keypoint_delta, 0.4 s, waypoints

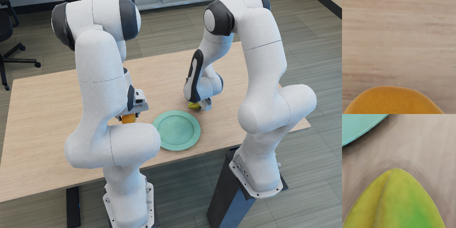R 145 1043 920, -1 100 0, -46 -1 89, 76. L -197 970 765, 1 100 -1, 97 -1 26, 68. Camera 1072, 0 78 63, 100 -1 0

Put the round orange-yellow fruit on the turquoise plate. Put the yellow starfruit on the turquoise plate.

R500500500496500507504500492 L500500500496500499504500501
